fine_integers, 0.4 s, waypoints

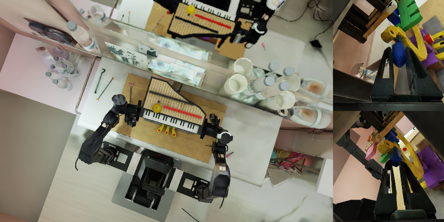R 367 -71 241, -7 100 0, 71 4 -70, 9. L 352 130 240, 20 -97 -11, -69 -6 -72, 15. Camera 329 46 1296, 6 2 -100, 36 -93 0
36681,-7063,24050,-14578,-6699,-5707,850,35185,12999,24007,9710,-18652,18045,1550

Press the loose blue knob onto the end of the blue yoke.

36548,-6785,24036,-14552,-6696,-5640,768,35248,12481,23828,9782,-18592,17982,0
